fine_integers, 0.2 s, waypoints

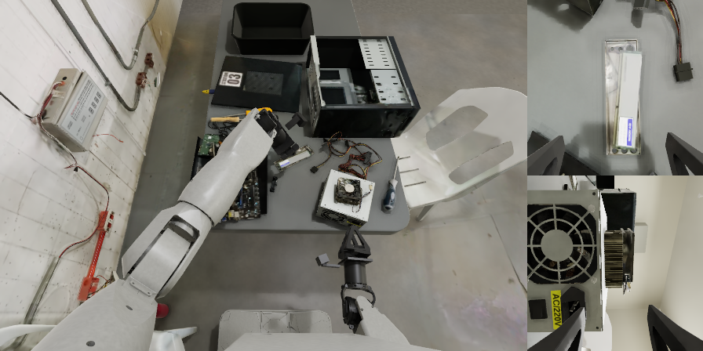R 381 -204 102, 100 -7 1, -1 0 100, 49. L 686 -22 102, 26 -40 -88, -85 -52 -1, 79. Base. Head 0 62. Camera 162 57 855, 47 0 -88, 1 -100 0
38080,-20442,10185,12404,11485,11624,4857,68647,-2246,10207,24758,-13966,6334,7878,0,0,0,0,10745

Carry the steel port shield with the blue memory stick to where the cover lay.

38073,-20449,10160,12401,11488,11621,5015,68519,-2591,10212,24708,-13995,6322,7988,0,0,0,0,10737
